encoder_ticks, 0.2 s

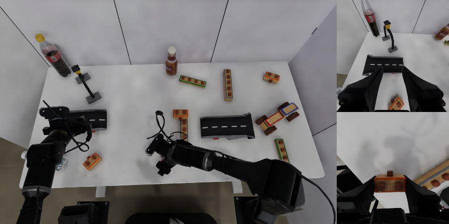R joints 61 100 -64 -6 45 9, 187 14 39, 14 20 -97, 82 -58 0, 63. L joints 5 56 -44 2 33 -3, 299 332 183, 73 6 -68, 8 -100 0, 47. Camera 2 13 852, 43 -1 -90, -2 -100 0
2741,3189,1318,1980,2556,2154,63,2105,2688,1546,2068,2426,2013,47

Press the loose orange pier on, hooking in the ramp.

2702,3128,1317,1963,2631,2236,51,2105,2688,1546,2068,2426,2013,48
